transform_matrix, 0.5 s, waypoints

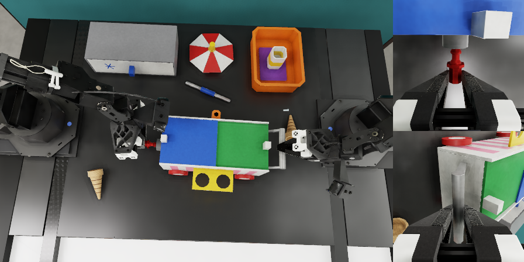R -79 -210 113, 2 71 -71, 2 71 71, 12. L -64 158 64, -25 -24 -94, -97 2 26, 15. Camera -219 13 791, 26 0 -97, 3 -100 1
right matrix: -0.999 0.025 0.022 -0.079 0.033 0.706 0.707 -0.210 0.002 0.708 -0.706 0.113; gripper: 0.012
left matrix: 0.043 -0.966 -0.255 -0.064 -0.971 0.020 -0.238 0.158 0.235 0.258 -0.937 0.064; gripper: 0.015

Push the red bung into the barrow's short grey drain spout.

right gripper: 0.000
left matrix: 0.045 -0.966 -0.254 -0.064 -0.973 0.016 -0.231 0.144 0.227 0.257 -0.939 0.064; gripper: 0.000
